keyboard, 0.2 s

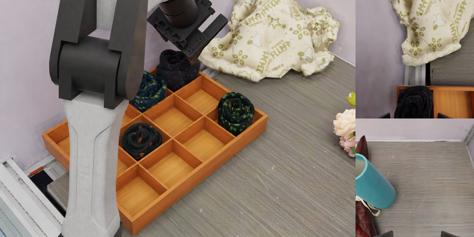R 536 485 84, 53 70 49, 68 0 -73, 74. L 10 585 764, 27 82 50, 68 20 -70, 74. Camera 701, 1 72 70, 100 -1 0

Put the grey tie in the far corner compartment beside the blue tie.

L> a16 r5 s21 k2 q1 j1
